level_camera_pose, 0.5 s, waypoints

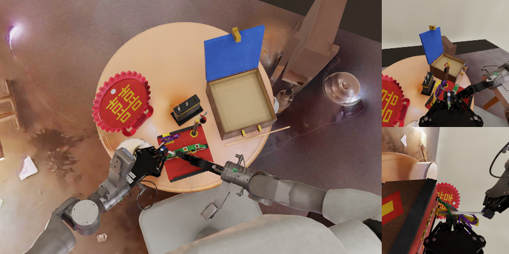R -31 998 160, -90 20 39, -25 -96 -8, 6. L -71 913 158, 68 35 65, 72 -12 -68, 5. Camera 1176, 0 97 24, 100 0 0
R492749290410520539475404492006 L482728289568535565572488432005

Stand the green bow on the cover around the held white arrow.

R492749290410520539475404492000 L483731289568535565572488432002
